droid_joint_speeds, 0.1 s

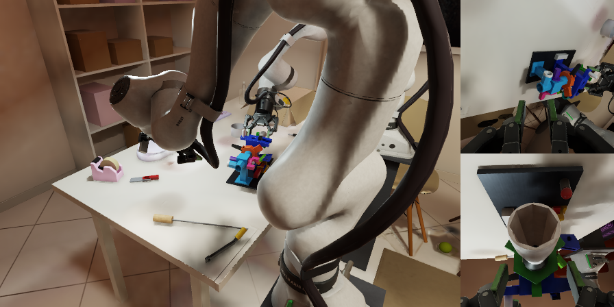R joints 14 22 22 -125 67 141 56, 409 -40 115, -20 70 -69, -97 -24 3, 71. L joints -27 -10 25 -146 -49 125 9, 422 329 213, -3 -67 -74, 43 -68 60, 26. Camera -104 936 642, 49 -73 -48, -83 -55 -1

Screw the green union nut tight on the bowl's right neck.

[0.00, 0.00, 0.01, 0.00, 0.01, 0.01, 0.00, 0.18, 0.00, 0.00, 0.00, 0.00, 0.00, 0.00, 0.00, 0.69]
